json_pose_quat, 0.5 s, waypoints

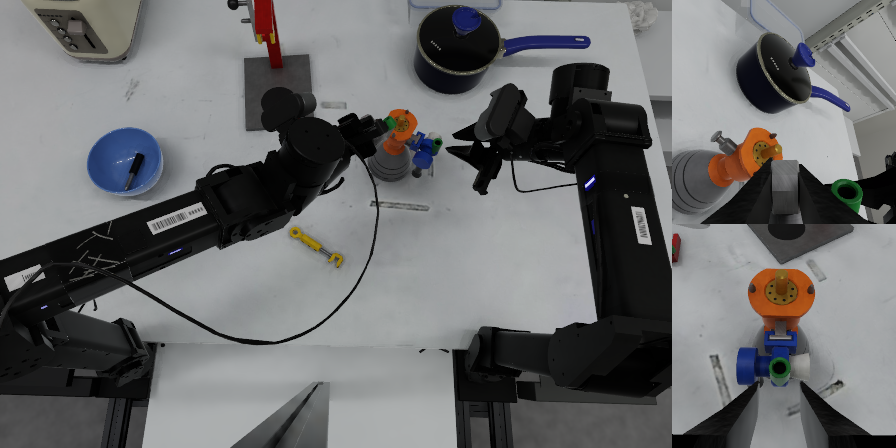R 327 -227 157, 34 63 -70, 89 -46 1, 26. L 321 -78 220, 75 -53 -39, -7 -65 75, 14. Camera -10 -33 769, 31 -1 -95, 1 -100 1
{"right": {"position": [0.327, -0.227, 0.157], "rotation": [0.199, -0.786, -0.480, -0.335], "gripper": 0.026}, "left": {"position": [0.321, -0.078, 0.220], "rotation": [0.391, 0.822, 0.141, 0.389], "gripper": 0.014}}

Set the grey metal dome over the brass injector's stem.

{"right": {"rotation": [0.198, -0.786, -0.480, -0.334]}, "left": {"position": [0.361, -0.130, 0.219], "rotation": [0.192, 0.768, -0.138, 0.595], "gripper": 0.000}}
